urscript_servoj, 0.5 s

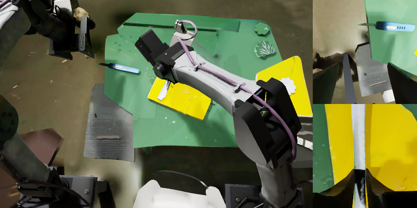R joints 43 129 101 -44 31 59, 394 -21 40, 55 -19 -81, -35 -94 -1, 17. L joints 1 114 99 -60 15 -1, 407 272 119, 25 -26 -93, -3 -97 26, 78. Camera 54 2 723, 31 4 -95, 5 -100 -2
servoj([0.7591, 2.2440, 1.7602, -0.7723, 0.5421, 1.0288]) # right
rq_move(206) # right
servoj([0.0168, 1.9847, 1.7220, -1.0430, 0.2626, -0.0206]) # left
rq_move(26) # left

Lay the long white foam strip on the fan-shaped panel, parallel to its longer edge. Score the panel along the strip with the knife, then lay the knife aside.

servoj([0.7556, 2.2471, 1.7548, -0.7759, 0.5297, 1.0176]) # right
rq_move(126) # right
servoj([0.0168, 1.9847, 1.7291, -1.0448, 0.2626, -0.0206]) # left
